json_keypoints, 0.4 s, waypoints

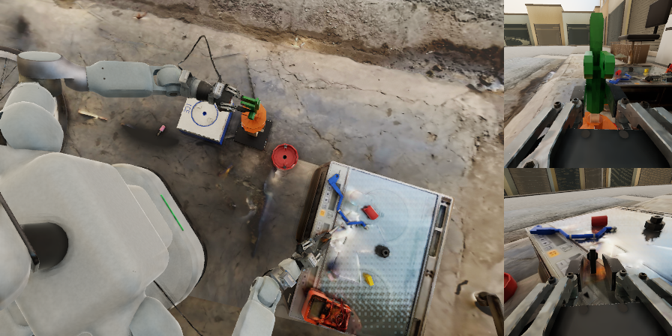R 461 -399 210, 97 4 -25, 3 -100 -1, 29. L 489 123 352, 61 -79 0, -79 -61 0, 26. Camera 319 -126 1253, 6 9 -99, 83 -56 0
{"right": {"points": [344.7, -402.8, 240.2, 460.0, -374.2, 210.6, 461.6, -422.8, 210.0]}, "left": {"points": [416.1, 218.7, 352.0, 470.8, 109.4, 352.5, 507.3, 137.4, 352.3]}}

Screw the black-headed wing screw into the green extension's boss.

{"right": {"points": [344.5, -402.6, 240.0, 460.3, -388.3, 210.3, 461.0, -408.3, 210.0]}, "left": {"points": [416.2, 218.8, 351.7, 481.2, 117.4, 352.4, 497.0, 129.6, 352.2]}}
